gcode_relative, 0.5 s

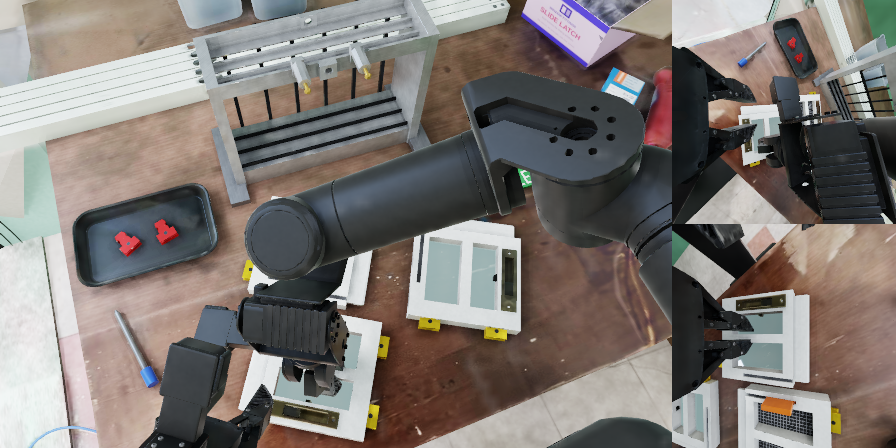R 301 2 21, -9 -15 -98, 86 -51 0, 16. L 293 120 133, 47 -33 -82, -57 -82 0, 43. Camera 155 50 783, 42 -15 -89, -34 -94 0

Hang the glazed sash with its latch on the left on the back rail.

T1 G91 G1 X40.8 Y-19.1 Z72.0 A5.8 B-8.9 C-9.5 S0.0
T2 G91 G1 X0.0 Y0.0 Z0.0 A0.0 B0.0 C0.0 S44.3
